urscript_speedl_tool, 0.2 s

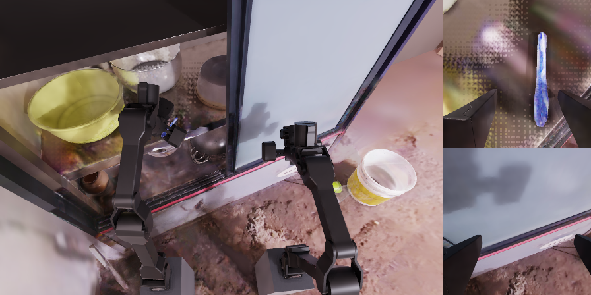R 212 656 465, -7 66 75, 100 1 8, 86. L -208 612 509, -2 81 58, 87 30 -38, 59. Camera 932, -1 82 57, 100 1 0

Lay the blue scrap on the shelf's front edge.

speedl(in_tool([0.000, 0.000, 0.000, 0.00, 0.00, 0.00]), a=5) # right
rq_move(0) # right
speedl(in_tool([-0.010, -0.007, -0.053, -0.05, 0.04, 0.04]), a=5) # left
rq_move(71) # left
